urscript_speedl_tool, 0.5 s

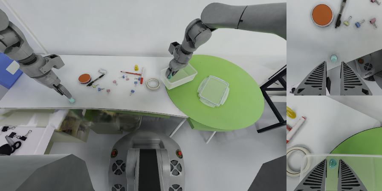R 178 573 530, -11 97 22, 90 0 44, 37. L -426 530 347, 0 100 0, 91 0 -42, 46. Base. Head 0 57. Camera 608, 0 84 54, 100 0 0

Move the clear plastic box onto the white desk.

speedl(in_tool([0.003, 0.000, -0.049, -0.01, -0.03, 0.00]), a=5) # right
rq_move(173) # right
speedl(in_tool([0.000, 0.000, 0.000, 0.00, 0.00, 0.00]), a=5) # left
rq_move(158) # left
set_base([0.000, 0.000, 0.000])
set_head([0.00, 0.00])
